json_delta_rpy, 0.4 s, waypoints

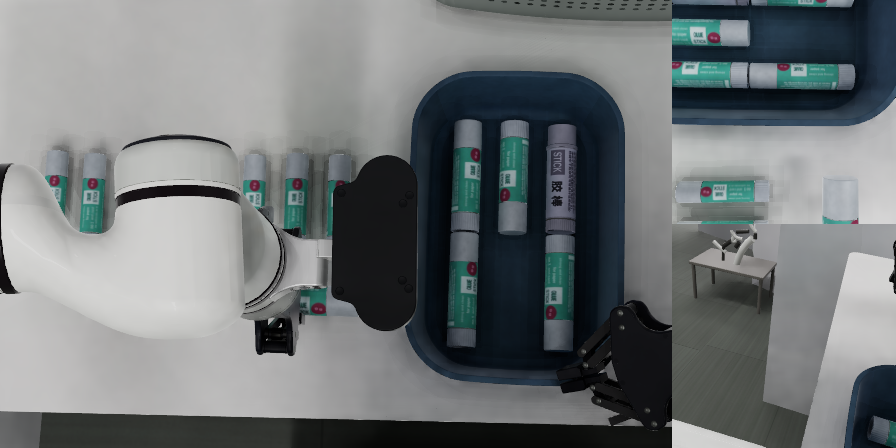R 175 -82 64, -15 81 -57, 95 28 14, 3. L 229 126 93, 0 0 -100, -100 3 0, 22. Camera 140 -2 903, 18 12 -98, 2 -99 -12

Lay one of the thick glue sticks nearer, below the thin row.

{"right": {"position": {"x": 0.1, "y": 0.0, "z": -0.1}, "rotation": {"roll": -0.1, "pitch": 0.0, "yaw": 0.0}, "grip": 0.00}, "left": {"position": {"x": -4.6, "y": 42.6, "z": -13.1}, "rotation": {"roll": -0.2, "pitch": -0.3, "yaw": 26.6}, "grip": 0.00}}
